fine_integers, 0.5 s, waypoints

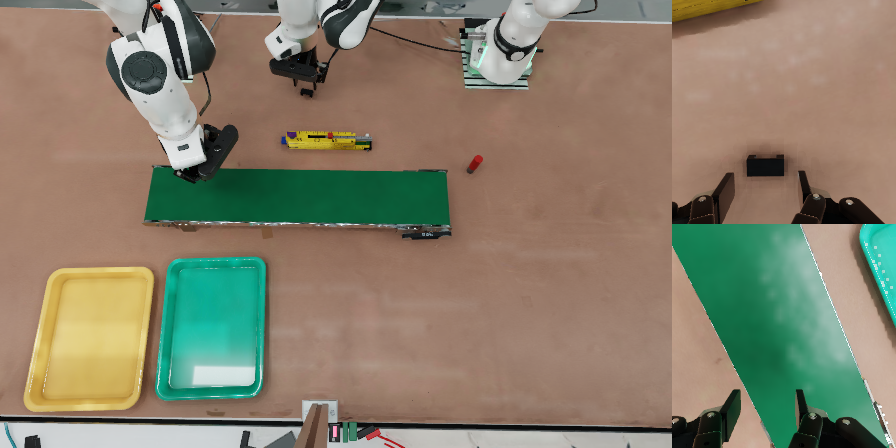R 439 -284 164, -1 0 -100, 90 -43 0, 50. L 100 -68 43, 0 0 -100, -22 -98 0, 57. Camera 865 19 1036, -32 1 -95, -1 100 1
43870,-28387,16353,-26537,-16773,81,4963,9986,-6780,4267,-31185,3498,13,5663

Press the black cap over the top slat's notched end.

43931,-28353,16374,-26533,-16776,49,4942,9954,-6617,3294,-31195,3490,33,5726
